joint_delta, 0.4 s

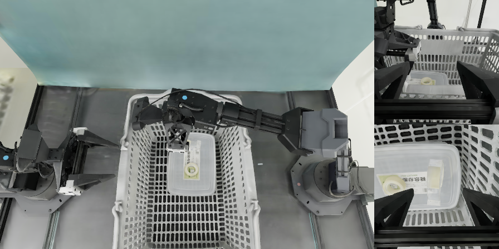R joints -14 31 -34 0 95 -8, 113 13 172, -2 -5 -100, 100 -9 -1, 63. L joints 0 -54 68 -2 -14 0, 0 180 296, 1 -100 -1, -100 -1 3, 64. Camera -142 8 840, 40 -2 -92, 0 -100 2

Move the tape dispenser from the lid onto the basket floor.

R503435602501421517500
